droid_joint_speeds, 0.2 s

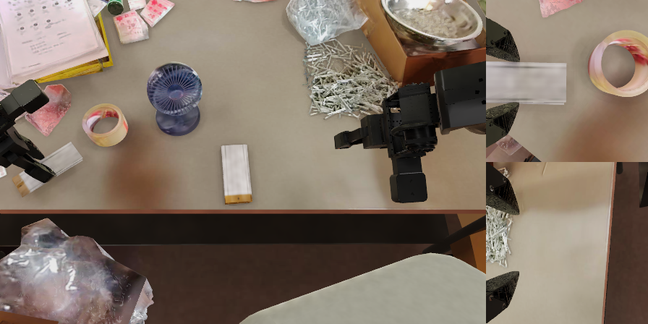R joints -87 -53 94 -99 39 -35 62, 510 -218 121, 34 0 -94, 0 100 0, 77. L joints -90 49 -118 -48 44 24 -57, 546 485 49, 10 -14 -98, -81 -58 0, 57. Camera 135 64 815, 45 -3 -89, -8 -100 0

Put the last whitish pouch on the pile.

[0.00, 0.00, 0.00, 0.00, 0.00, 0.00, 0.00, 0.16, -0.20, 0.15, -0.01, -0.42, 0.02, 0.33, 0.09, 0.56]
